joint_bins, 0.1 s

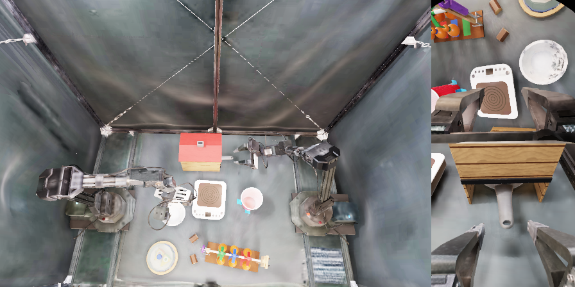R joints -59 23 39 105 55 -150, 270 -112 50, 0 91 -41, 100 0 -1, 50. L joints 8 -13 25 -14 62 115, 1 123 187, -19 -29 -94, 20 92 -33, 56. Camera -226 7 1233, 43 -1 -90, 2 -100 2

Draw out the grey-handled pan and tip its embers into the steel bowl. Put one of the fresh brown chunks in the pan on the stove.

128 128 127 127 128 129 185 119 130 129 132 126 127 209
